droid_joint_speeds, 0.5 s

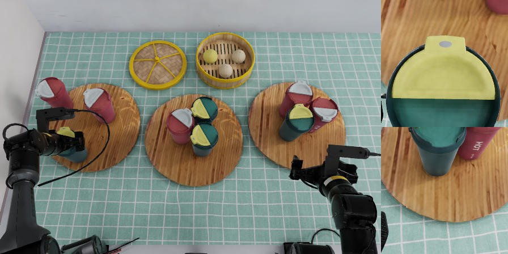R joints -5 46 -41 -1 49 1, 229 -316 223, 67 -10 -74, -9 -99 5, 99. L joints 18 78 -58 -5 54 13, 296 392 154, 36 5 -93, 15 -99 0, 99. Camera 6 1 969, 39 2 -92, 2 -100 -1

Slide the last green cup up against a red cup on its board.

[0.00, 0.00, 0.00, 0.00, 0.00, 0.00, 0.00, 0.00, 0.06, 0.06, -0.01, -0.12, 0.01, 0.00]
